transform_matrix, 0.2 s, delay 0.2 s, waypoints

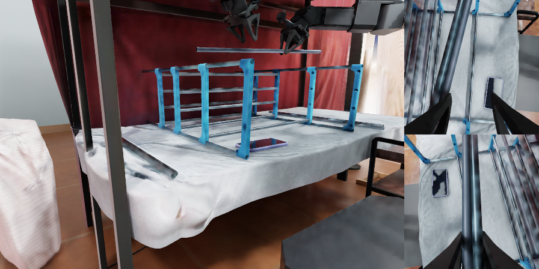R 495 -81 314, 6 57 -82, 99 -13 -1, 23. L 473 125 344, 6 -53 -84, -99 -12 1, 50. Camera -186 717 210, 83 -51 -22, -52 -85 -1
right matrix: 0.113 0.992 0.064 0.495 0.815 -0.129 0.565 -0.081 0.569 -0.012 -0.822 0.314; gripper: 0.023
left matrix: 0.103 -0.993 0.056 0.473 -0.838 -0.117 -0.533 0.125 0.536 0.008 -0.844 0.344; gripper: 0.050

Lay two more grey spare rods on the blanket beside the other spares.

right matrix: 0.442 0.845 0.300 0.500 0.689 -0.535 0.489 -0.203 0.574 -0.010 -0.819 0.322; gripper: 0.000
left matrix: 0.361 -0.905 0.225 0.475 -0.763 -0.425 -0.487 0.230 0.536 0.005 -0.844 0.340
